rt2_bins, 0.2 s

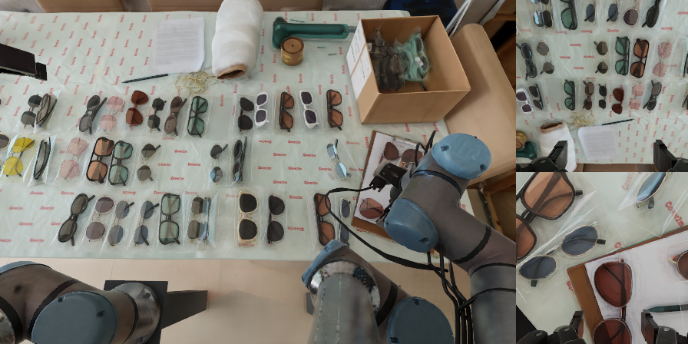R 254 -355 73, -4 -5 -100, 77 -64 0, 62. L 369 353 445, 51 -3 -86, 3 100 -2, 88. Camera 73 -30 754, 39 2 -92, 2 -100 -2

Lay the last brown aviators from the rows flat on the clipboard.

0 134 127 132 128 128 132 75 128 128 128 128 128 128 0
